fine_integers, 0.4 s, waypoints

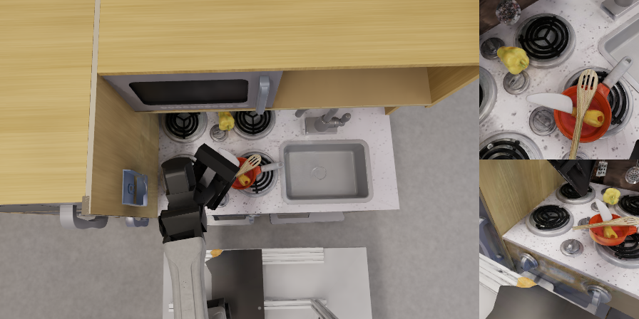R 325 -11 143, 51 -38 -77, -63 -78 -3, 44. Camera 225 -72 995, 18 -1 -98, -6 -100 0
32488,-1148,14339,26269,-9402,9512,4358

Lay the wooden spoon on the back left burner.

31267,-1478,10939,25624,-10615,8233,4480
